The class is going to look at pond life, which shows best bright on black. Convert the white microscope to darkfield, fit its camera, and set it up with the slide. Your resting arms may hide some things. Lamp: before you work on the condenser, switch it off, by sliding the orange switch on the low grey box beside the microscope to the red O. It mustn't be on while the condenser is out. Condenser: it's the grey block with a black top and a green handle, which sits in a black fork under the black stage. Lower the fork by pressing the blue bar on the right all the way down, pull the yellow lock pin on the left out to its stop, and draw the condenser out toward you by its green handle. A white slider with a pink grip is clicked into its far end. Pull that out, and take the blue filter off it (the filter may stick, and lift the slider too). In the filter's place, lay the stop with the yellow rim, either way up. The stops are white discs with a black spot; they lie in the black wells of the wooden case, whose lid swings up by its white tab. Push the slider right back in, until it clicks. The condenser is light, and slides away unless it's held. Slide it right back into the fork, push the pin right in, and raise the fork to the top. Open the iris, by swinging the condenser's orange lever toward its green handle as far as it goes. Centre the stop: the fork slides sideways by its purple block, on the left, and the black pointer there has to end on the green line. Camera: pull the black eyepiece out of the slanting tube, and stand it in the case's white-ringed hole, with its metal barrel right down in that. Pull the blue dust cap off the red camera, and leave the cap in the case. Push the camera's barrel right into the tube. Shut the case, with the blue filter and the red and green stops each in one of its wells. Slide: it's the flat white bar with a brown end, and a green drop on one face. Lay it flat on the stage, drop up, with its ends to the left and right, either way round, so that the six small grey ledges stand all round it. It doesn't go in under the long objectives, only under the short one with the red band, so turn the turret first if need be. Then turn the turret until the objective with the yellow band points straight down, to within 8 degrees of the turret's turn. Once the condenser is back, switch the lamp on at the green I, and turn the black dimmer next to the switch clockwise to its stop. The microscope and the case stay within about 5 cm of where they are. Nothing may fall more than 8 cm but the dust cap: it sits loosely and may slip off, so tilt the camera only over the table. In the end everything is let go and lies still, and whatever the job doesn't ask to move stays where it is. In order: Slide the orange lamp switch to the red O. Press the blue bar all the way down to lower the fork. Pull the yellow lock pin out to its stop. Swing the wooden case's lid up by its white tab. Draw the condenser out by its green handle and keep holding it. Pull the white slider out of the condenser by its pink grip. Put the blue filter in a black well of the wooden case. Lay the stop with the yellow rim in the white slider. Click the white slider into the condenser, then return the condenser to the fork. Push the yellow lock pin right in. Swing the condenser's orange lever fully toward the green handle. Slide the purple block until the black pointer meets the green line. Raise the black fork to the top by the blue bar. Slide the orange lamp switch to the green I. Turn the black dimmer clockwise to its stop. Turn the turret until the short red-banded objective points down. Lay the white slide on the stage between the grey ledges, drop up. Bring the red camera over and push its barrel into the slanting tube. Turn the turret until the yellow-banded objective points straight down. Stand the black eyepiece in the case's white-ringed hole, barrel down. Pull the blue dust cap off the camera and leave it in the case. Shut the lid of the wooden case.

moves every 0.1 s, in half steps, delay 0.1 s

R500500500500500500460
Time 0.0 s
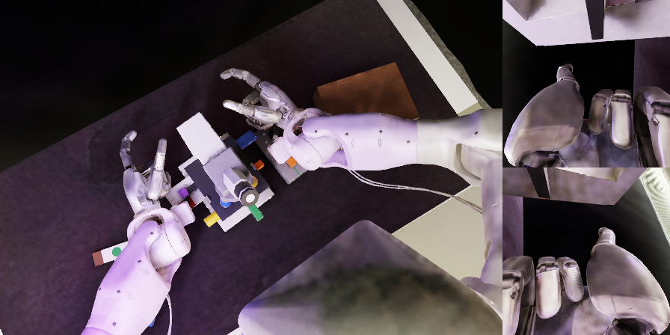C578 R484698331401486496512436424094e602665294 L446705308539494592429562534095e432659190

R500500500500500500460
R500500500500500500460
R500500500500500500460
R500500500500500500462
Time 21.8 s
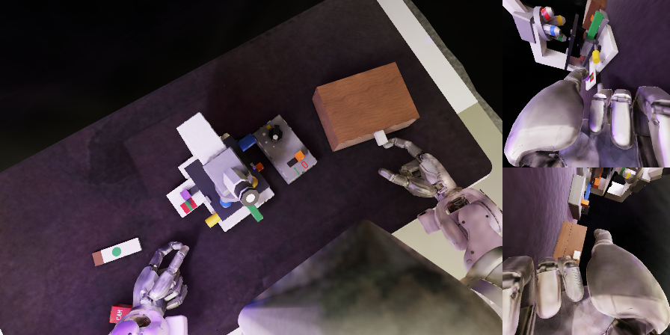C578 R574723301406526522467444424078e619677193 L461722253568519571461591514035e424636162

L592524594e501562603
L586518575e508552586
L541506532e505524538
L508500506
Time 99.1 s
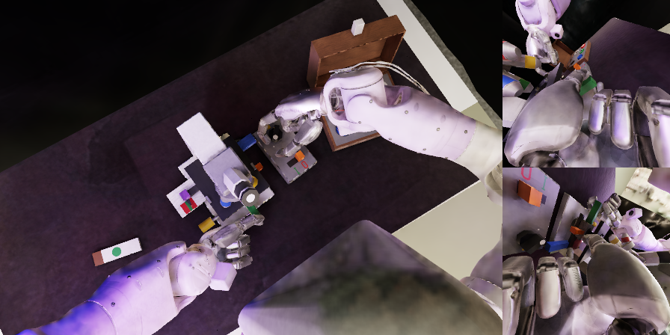C578 R510708306464571439553462424032e619669283 L503720267593507537497599487029e430626211

L505500486
L505502489
L504502491
L504500491
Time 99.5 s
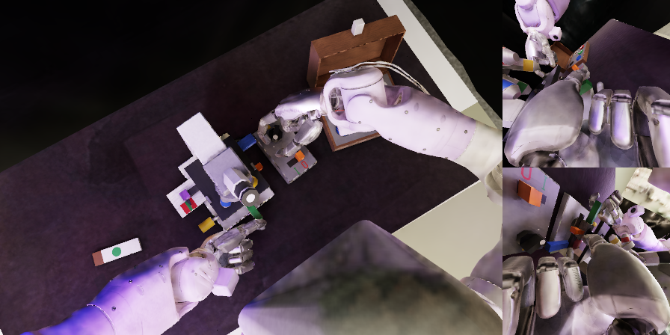C578 R510708306464571439553462424032e619669283 L504720264593507537497599488029e430626210

L503500492
L504490491
L504480488
L502478490
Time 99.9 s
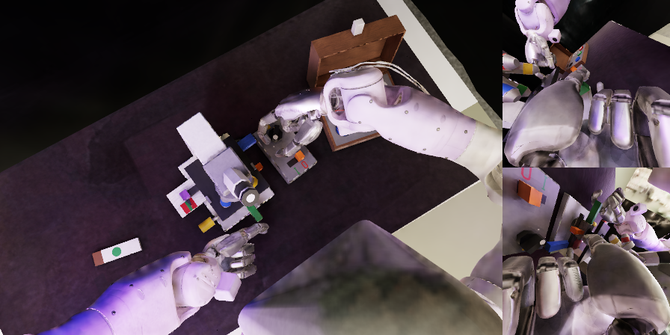C578 R510708306464571439553462424032e619669283 L505719262593507537498599487029e429626209

L502488494
hold
hold
hold
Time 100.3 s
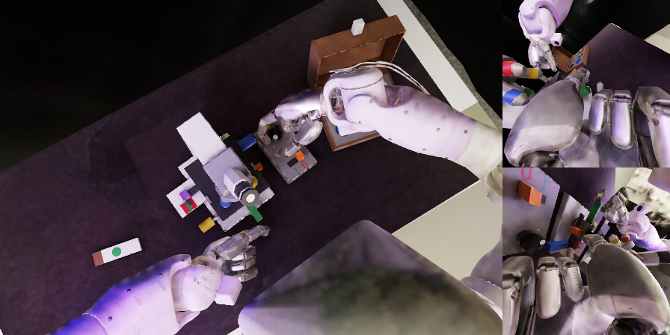C578 R510708306464571439553462424032e619669283 L505717261593507537497599487029e428624207

L495500497e494506488
L482502487503498500500e479520453
L462508474e468536414
L439516462502494504500e469540385
L422524455503490510500e477532376
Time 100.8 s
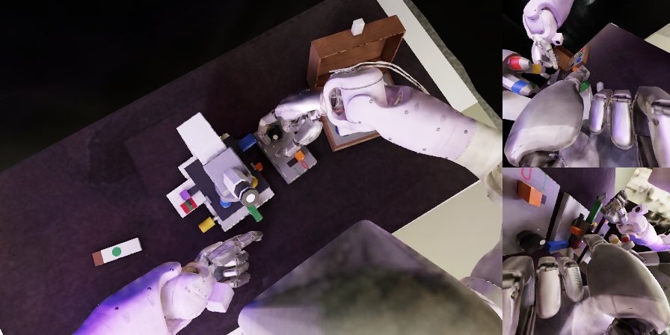C578 R510708306464571439553462424032e619669283 L499717257592507538497599489029e424628196

L426526453499492512500e488520391
L448518466498494510500e496508429
L478508487e500502473
L495502497
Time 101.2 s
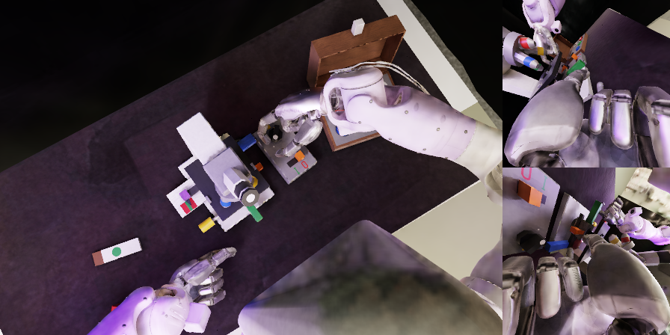C578 R510708306464571439553462424032e619669283 L487721250590513542490599489029e422633177

hold
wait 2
L456510525503492510500e500504493
L363522565509478529500e502508480
L342520565509474533500e502506477
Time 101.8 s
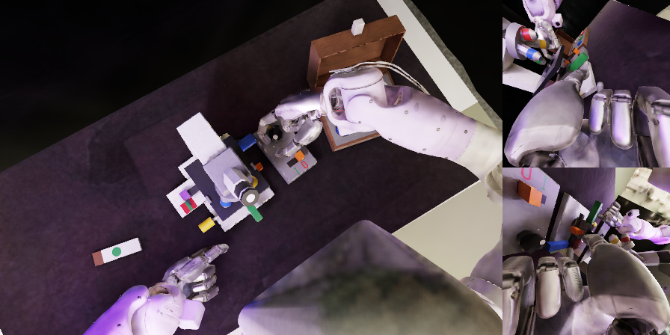C578 R510708306464571439553462424032e619669283 L478723254586518547484598491029e422633175

L419508528503486517500e501502488
L485502504
hold
hold
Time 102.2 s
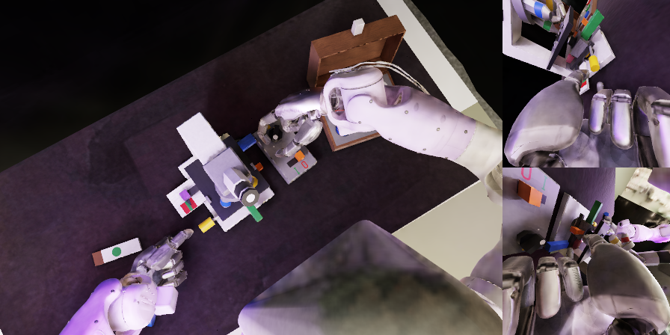C578 R510708306464571439553462424032e619669283 L463725260579526555474596492029e422634173

hold
L507502505498500499469
L513502509500500500469
L516502512500500500494
L515502510
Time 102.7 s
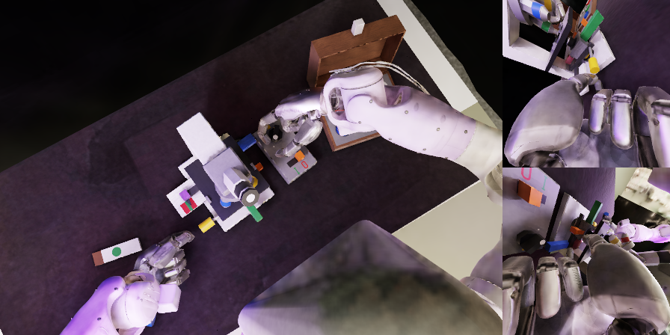C578 R510708306464571439553462424032e619669283 L465725261579526555474596491000e422634174

L513502509
L508502506
L508500506
L509500509
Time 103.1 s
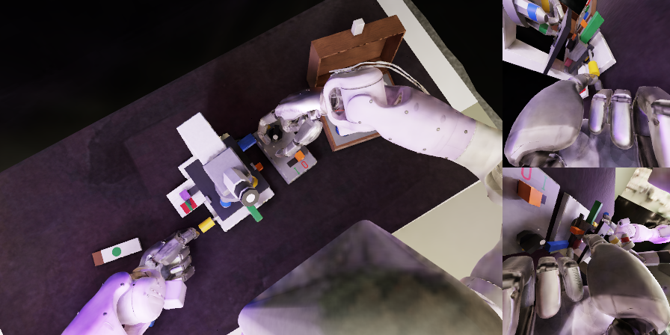C578 R510708306464571439553462424032e619669283 L467726263579526555474596491000e422635176

L509498509
L507498507
L507500505
L507500505
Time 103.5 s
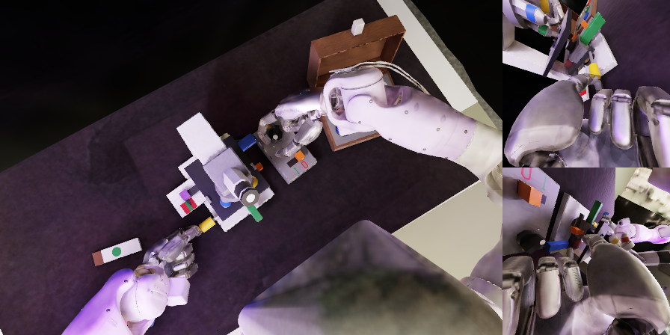C578 R510708306464571439553462424032e619669283 L469726264579526555474596491000e422636178

L507500505
L507500507
L507500507
L507498505
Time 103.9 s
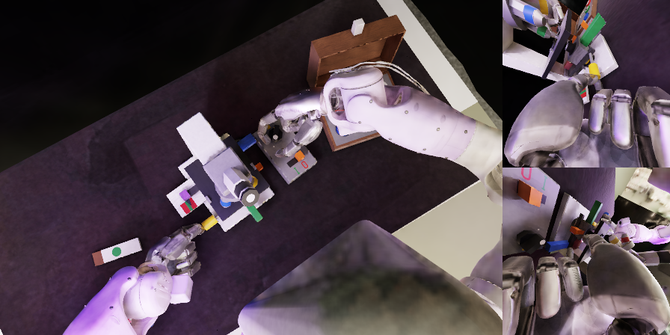C578 R510708306464571439553462424032e619669283 L470726265580526555474596491000e422636179

L507498505
L505500506
L505500506
L507500505
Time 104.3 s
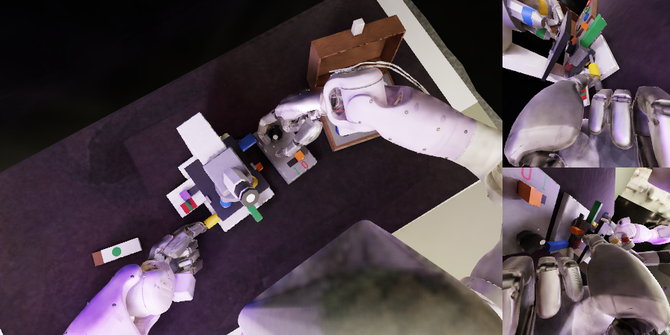C578 R510708306464571439553462424032e619669283 L471726266580526555474596491000e422636180

L505500503
hold
hold
hold
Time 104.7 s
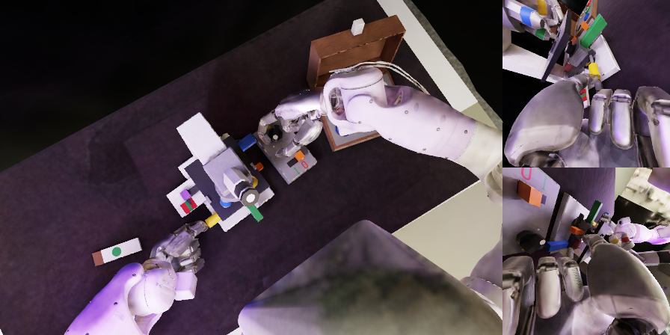C578 R510708306464571439553462424032e619669283 L472726267579526555474596491000e422636180

hold
L492498494
L484496488
L480496486
L487486491
L492476497
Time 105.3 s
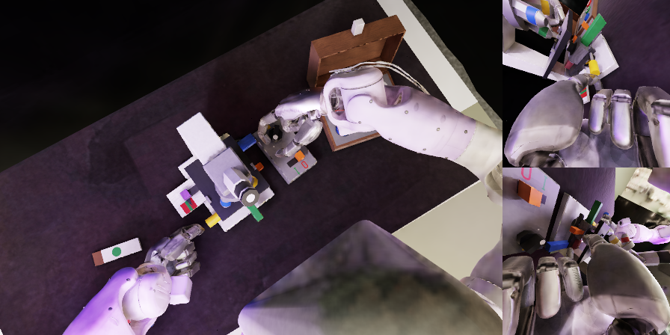C578 R510708306464571439553462424032e619669283 L469725264579526555475596491000e422635178

L494472498
L492472497
L492472497
L494472498
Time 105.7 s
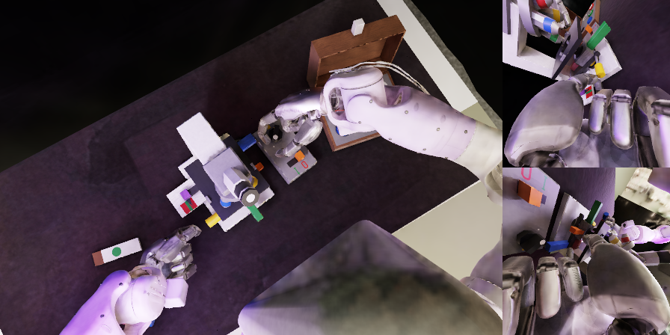C578 R510708306464571439553462424032e619669283 L468719264580526555475596491000e422632174

L494472498
L496484499
L498496499
hold
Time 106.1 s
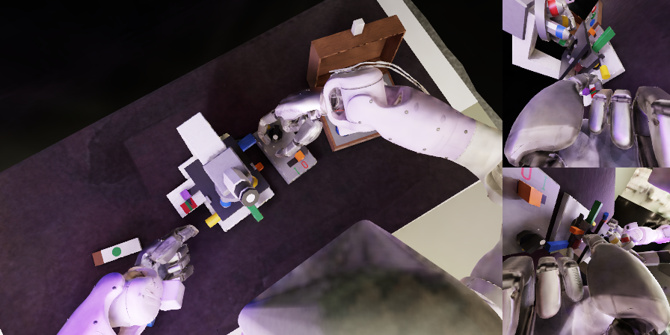C578 R510708306464571439553462424032e619669283 L468715263580526555475596491000e422630172

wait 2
R492508494e498500503
R475524477e489498509
R464536467e484498513
R472530473e485498511
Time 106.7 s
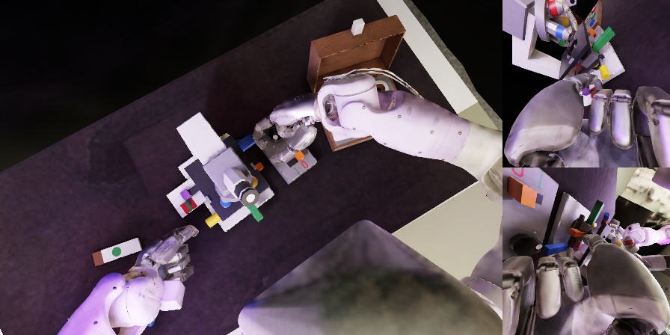C578 R506711303464571439553462424032e617669284 L468715263579526555475596491000e422630172

R488514489e494498505
hold
hold
hold
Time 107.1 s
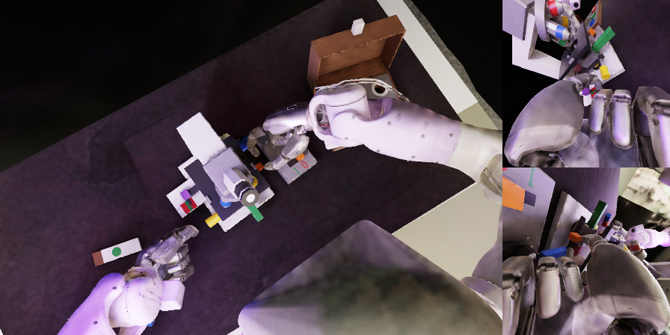C578 R504714301464571439553462424032e616669286 L468715263579526555475596491000e422630172

hold
L493504503502500504500e500502503
L479516509507500515500e499504509
L462528520515502528500e500506517
L449534530521504539500e500510524
L443534536527508548500e501512530
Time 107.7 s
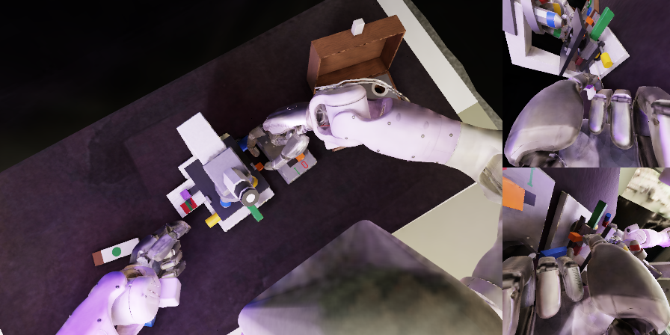C578 R504714301464571439553462424032e616669286 L461719267575534557460591499000e422631174

L444528538535516554500e502512536
L451518541540522558500e502514538
L467508543542528559500e505516538
L488500538543536557500e505518538
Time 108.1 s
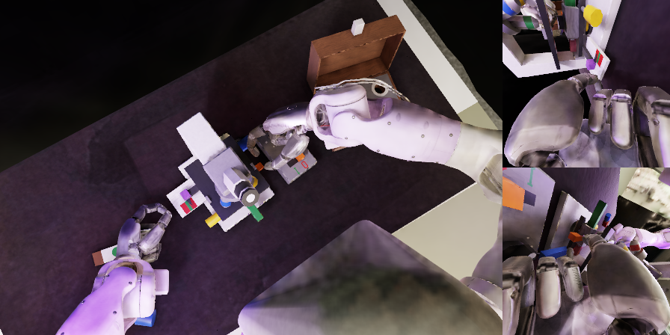C578 R504714301464571439553462424032e616669286 L449724275566547559428563529000e422634181

L506496529544542553500e508516537
L523496519541544546500e507516535
L533496509536544540500e507514532
L536498501530540531500e506510526
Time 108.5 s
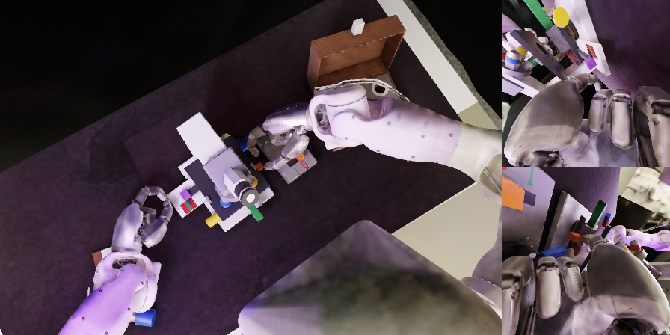C578 R504714301464571439553462424032e616669286 L451723281564554555427519566000e424637189

L532500496521530522500e506510519
L521502495512518514500e503506510
L507502497504508505500e502502504
hold
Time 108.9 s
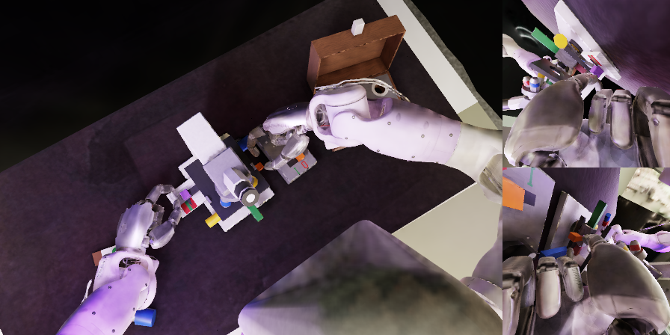C578 R504714301464571439553462424032e616669286 L456723281566556550440500580000e425639192

hold
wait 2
R500504493500500500505 L508506506500500500535
R500508486500500500505 L516514512500500500535
R501512481 L518514513501500498522
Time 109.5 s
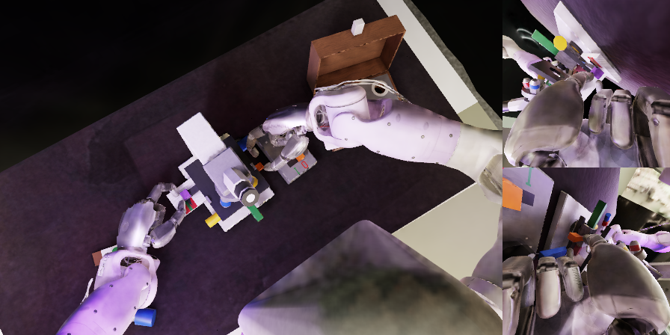C578 R504714300463571439553462424035e616669285 L457724281566556550440499580021e425639193

R500514483 L516512512e505526496
R510508482 L508508506e502522487
R515502482 L500504500
R514502488
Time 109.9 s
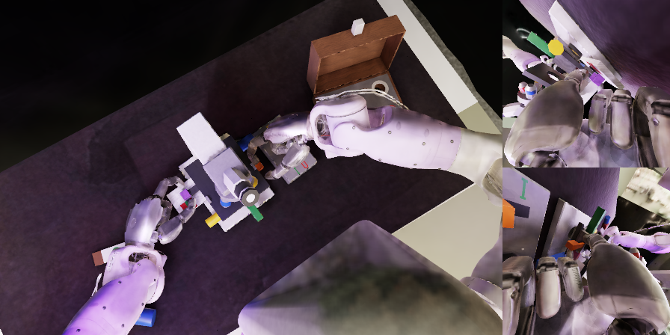C578 R505716296464571439553462424036e618669284 L460726283566556550440499580032e426643193

R512502486
R512502486
R512502486 Le500510483
R510500490 Le499512480
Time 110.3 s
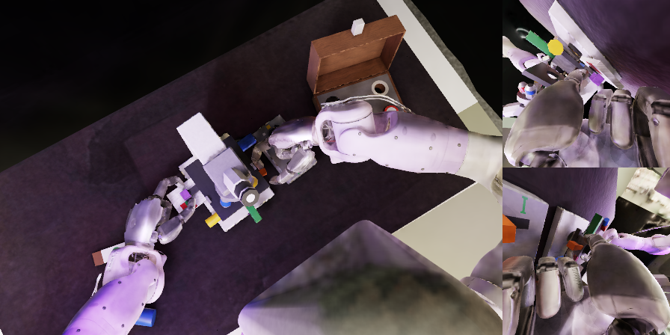C578 R507716293464571439553462424036e620668283 L460725283566556550440499580032e426644193

R507500490 L500502497
R507500490
R508500489
R505502489
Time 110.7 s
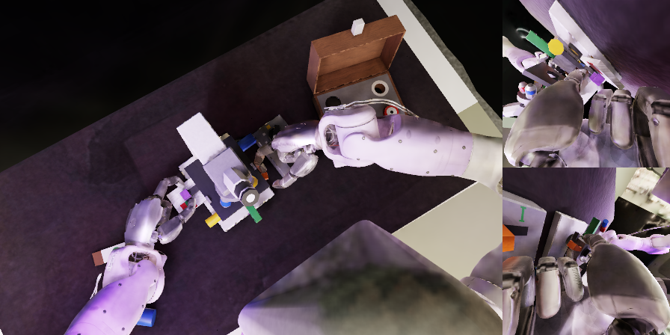C578 R509716291464571439553462424036e622667283 L460725283566556550440499580032e426645191

R504502491
R506500492
R505500493 Le500510486
R503502492 Le500510486
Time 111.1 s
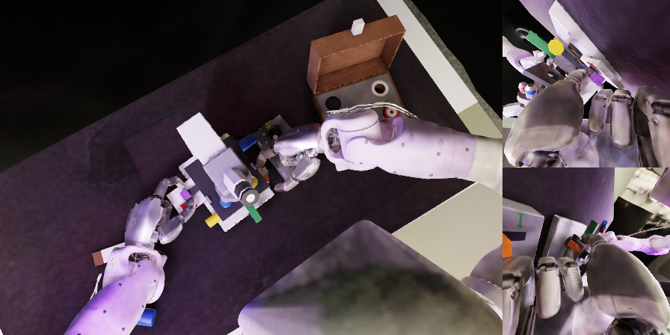C578 R509716290463571439553462424036e623666282 L460725283566556550440499580032e426645190

R504502491
R504502491
R503500492
R503500492
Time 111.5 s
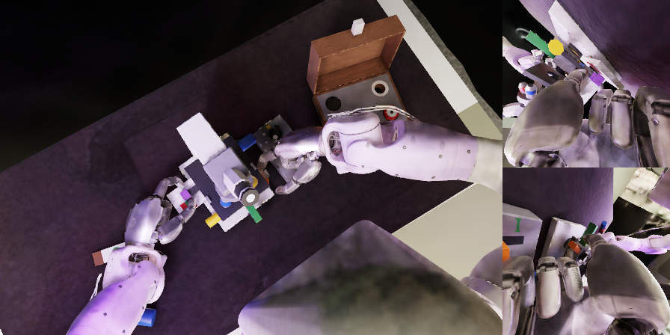C578 R510716288463571439553462424036e624666282 L460726283566556550440499580032e426646189

R503502492
R503502492
R503500492
R503500492 Le500508490
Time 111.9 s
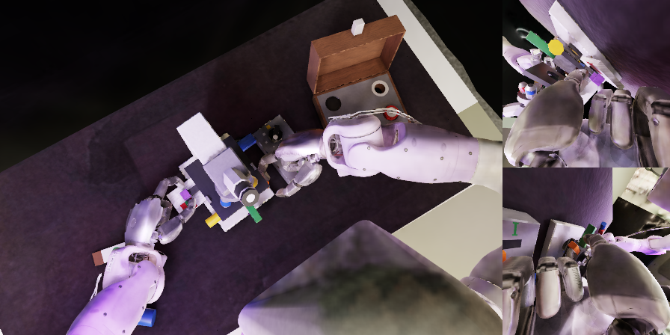C578 R510716287463571439553462424036e625665282 L460726283566556550440499580032e426646189

R502502494 Le500508490
R502502497
hold
hold
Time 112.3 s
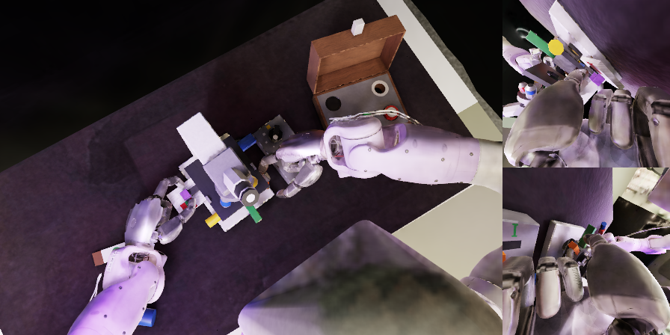C578 R511716286463571440553463424036e625665281 L460726283566556550440500580032e426647188

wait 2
L500500500500500500474
L500500500500500500474
L500500500500500500491
L500500500500500500491
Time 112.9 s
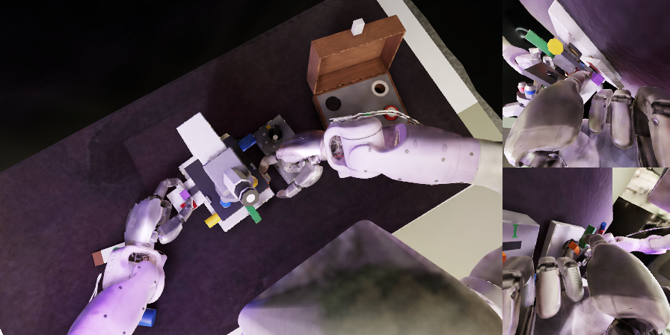C578 R511716286463571440553463424036e625665281 L460726283566556550440500580019e426647187

L500500500500500500491
R501496506 L497500498
R502494511 L495500497
R502492514 L495500497
R501492516 L495500497
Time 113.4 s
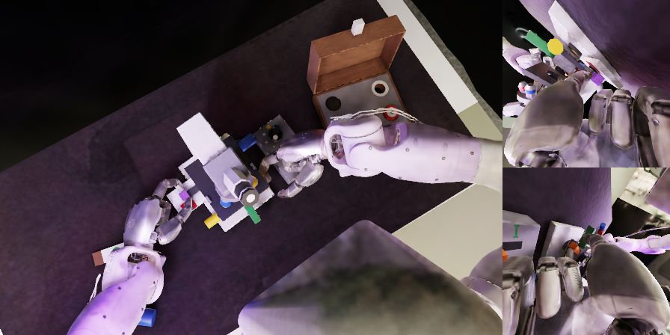C578 R511716287464571439553462425036e625665282 L459726283566556550440500580019e426647187

R502492514 L495500497
R502494511 L497500498
R499492509
R499490509
